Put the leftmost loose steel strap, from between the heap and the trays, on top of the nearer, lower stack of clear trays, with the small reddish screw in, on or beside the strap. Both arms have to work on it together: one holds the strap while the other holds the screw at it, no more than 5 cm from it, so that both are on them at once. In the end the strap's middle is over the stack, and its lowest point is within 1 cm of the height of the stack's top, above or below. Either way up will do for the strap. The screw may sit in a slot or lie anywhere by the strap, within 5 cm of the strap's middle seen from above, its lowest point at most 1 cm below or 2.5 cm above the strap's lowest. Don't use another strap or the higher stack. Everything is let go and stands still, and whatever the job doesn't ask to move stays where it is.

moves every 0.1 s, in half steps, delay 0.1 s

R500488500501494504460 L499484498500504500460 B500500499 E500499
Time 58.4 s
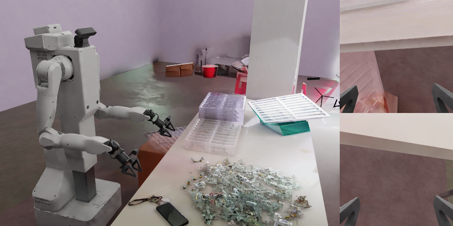C521 R455736630572561467471482406089e313705684 L506733767578560483469515406089e359705807 E500542

R501478504503488508460 L500468494500510500460
R504456501502478512460 L499446485498518501468
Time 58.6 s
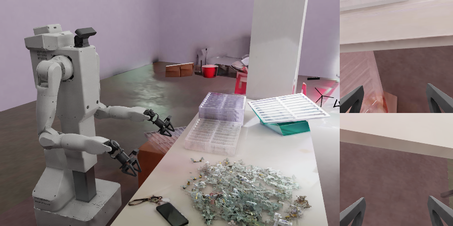C521 R454736630571563469474483405065e313704683 L505732766577561482467514407065e359705807 E500542

R510442503501472516477 L500434481501522502488
R513438502499468517493 L500434468500524500500
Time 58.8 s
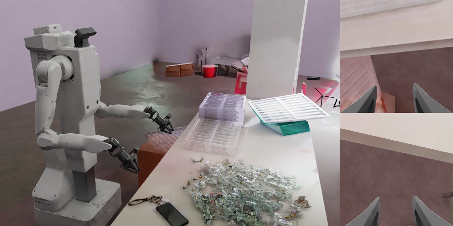C521 R455733632570568477484483403035e313703675 L504728765575562476460512409043e361704811 E500542

R517440501499470517500 L498440458500524500500
R521448506498470518500 L494454451501524502500
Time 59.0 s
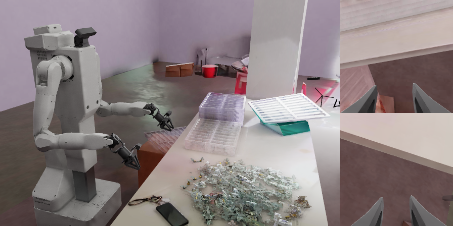C521 R456728632567572485496484401032e314701665 L504722761572563469453512413043e364703815 E500542

R522454509496468514500 L493460448501524502500
R514464504498482511500e511386291 L499468471500514500500e527496518
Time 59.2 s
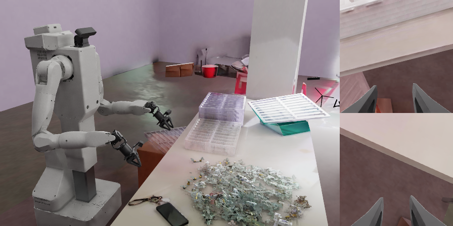C521 R458724634564577493508484402032e317696654 L503718755568563463445511417043e367702818 E500542

R515466499496484514500e527358269 L501472472500512500500e531502517
R516470503495476523500e552330262 L496478457500518500500
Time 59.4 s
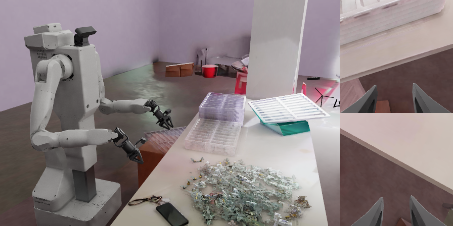C521 R461720636563577497514484402032e319691644 L502716752566564460441510420043e370700820 E500542

R518468509496466531500e581304267 L491480442499526503500
R525460500493462534500e607286280 L494478445501524502500
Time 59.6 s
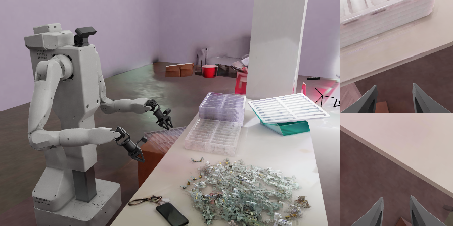C521 R462720640561579501520485403032e321685635 L501714747561564454435509424043e373700821 E500542

R527458493488458540500e628272298 L498480450501522502500
R528462490488452544500e644264316 L497486448501524502500
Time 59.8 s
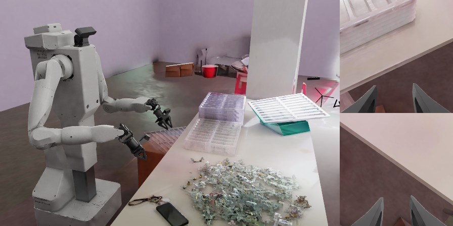C521 R465718643559581504527485405032e325679627 L500712741557565449429507430043e377699823 E500542

R530466496485446549500e661256335 L494490445501524502500
R534466495483442555500e677252355 L495490447501524502500
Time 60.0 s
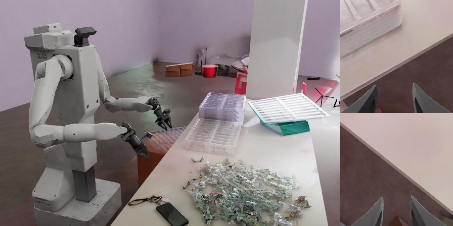C521 R467716644556582506533485407032e330673621 L498711735551566444423506437043e382697823 E500542

R538466493478438560500e694248375 L496490444501524502500
R545464489475432563500e709244395 L496490444501524502500
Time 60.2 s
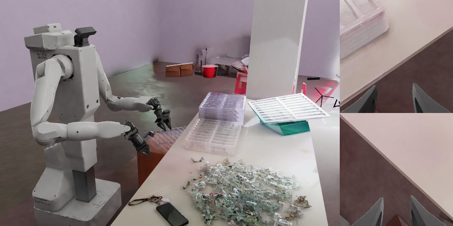C521 R470715648553584510540486409032e335669618 L497710729545567440417505444043e386696824 E500542

R551462487470428567500e726238414 L497490442501524502500
R557460483466424569500e740234435 L496492440501524502500
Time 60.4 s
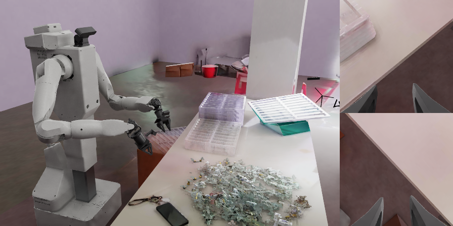C521 R472715652549586513547487412032e341665616 L496710723538567436413503451043e391694823 E500542

R566460484461420570500e755234460 L496494438501524502500
R572456482455418572500e764238482 L496494440501522502500
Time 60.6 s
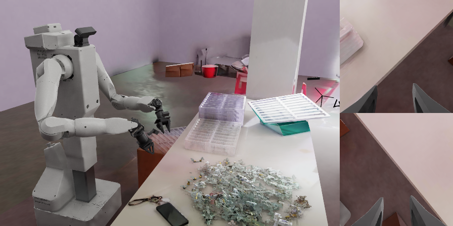C521 R473715655544588516553489416032e346660614 L494709716531568433409502459043e396692822 E500542

R567456469456424568500e743256489 L502494463502512499500e541490497
R570452470453424567500e741268507 L502494470501510497500e537490496
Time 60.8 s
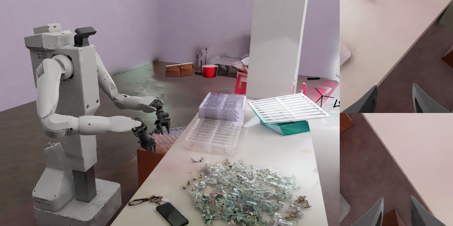C521 R475716657538591518560490420032e352656613 L493709710526568432406501466043e401691820 E500542

R572450463450428564500e733282520 L499498471502512499500
R571448455449432560500e719298529 L498502469503512501500
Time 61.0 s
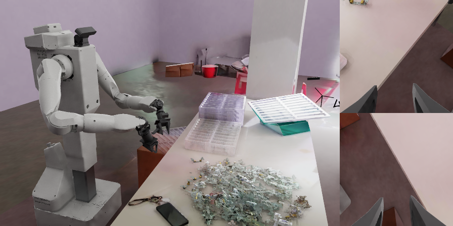C521 R477716660532593519566492426032e358652613 L493708707523568431405501469043e403689820 E500542

R570444451449438555500e701316537 L501498472500510500500
R564444446453444548500e678338539 L501498478499508498500
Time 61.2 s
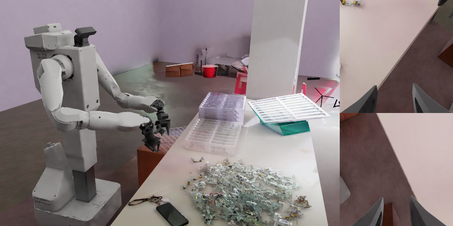C521 R479717662525595519573494432032e365647614 L492709705520569430404500473043e406688819 E500542

R560442448455452543500e656360542 L498500482500506500500
R555444450459460535500e632384541 L496502482
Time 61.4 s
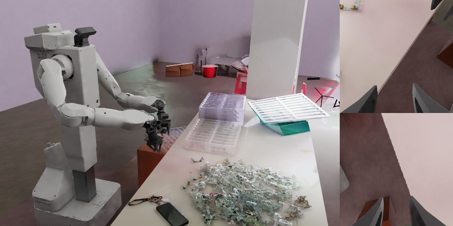C521 R481716661517597516579496438032e372642615 L492708703518569430403500475043e407688818 E500542

R551448457465466529500e609410541 L498502482500506500500
R545454472471474520500e585436539 L498502482500506500500
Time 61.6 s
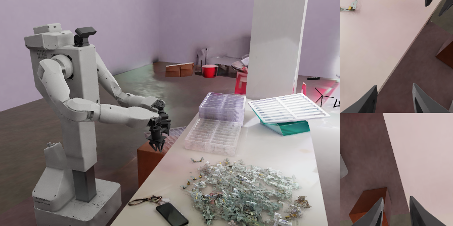C521 R483714659509599510584498446032e379636617 L492708701517569430403499476043e408687817 E500542

R539464491480482511500e560466532 L499502484500506500500
R528482514494492502500 L499500485
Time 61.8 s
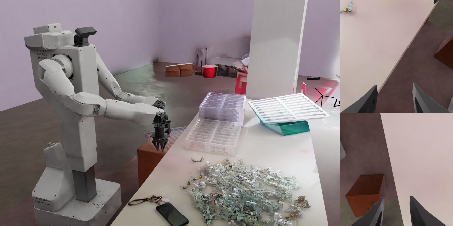C521 R487710655501600500588499452032e386630620 L492709700515569429402499478043e409687816 E500542

R502506518 L499500492
R488522502 L499502496e508502504
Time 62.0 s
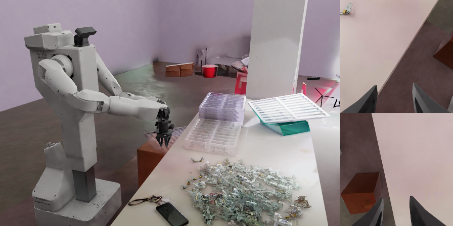C521 R491706657502600499589498455032e390629623 L492708699514569429402499479043e410687815 E500542

R490516501 L499504498
R495510504
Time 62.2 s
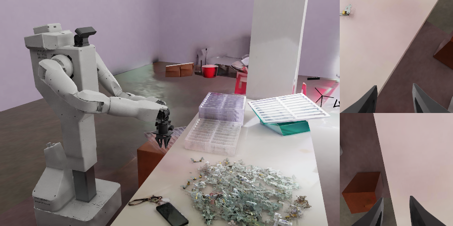C521 R490708657501600499589498454032e390629623 L491708698514569429402499479043e410687815 E500542

R495510504 L503502503
R495508504
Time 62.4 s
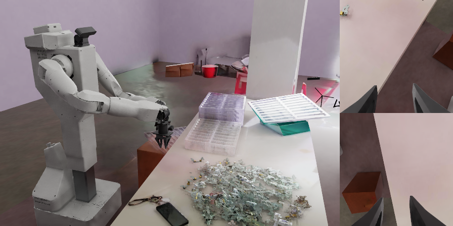C521 R490708657501600499589498454032e390629623 L491708698514569429402499480043e410686815 E500542

R497506503
R497506503
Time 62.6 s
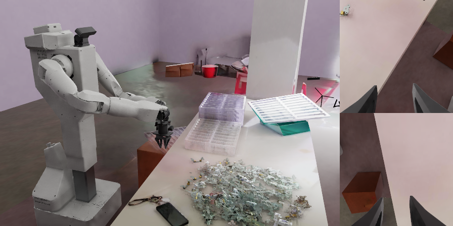C521 R490708657501600499589499455032e390629623 L491708698514569429402499480043e410686815 E500542

R499504503
hold
